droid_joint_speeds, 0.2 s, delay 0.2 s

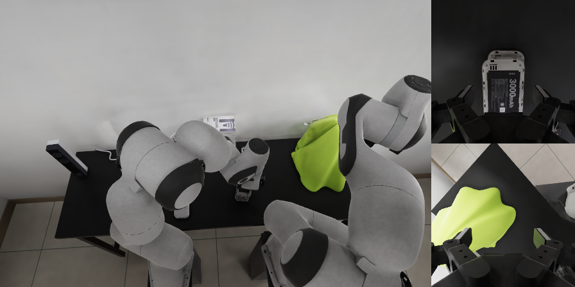R joints -26 -44 -14 -148 -10 106 55, 241 -461 351, 2 -2 -100, -72 70 -3, 85. L joints -27 7 -24 -151 11 153 85, 257 -98 65, -1 6 -100, 19 98 6, 80. Camera -169 33 1129, 52 -1 -85, -6 -100 -2

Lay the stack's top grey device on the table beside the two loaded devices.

[0.00, 0.00, 0.00, 0.00, 0.00, 0.00, 0.00, 0.00, 0.04, 0.09, 0.04, -0.04, 0.00, 0.24, 0.06, 0.06]
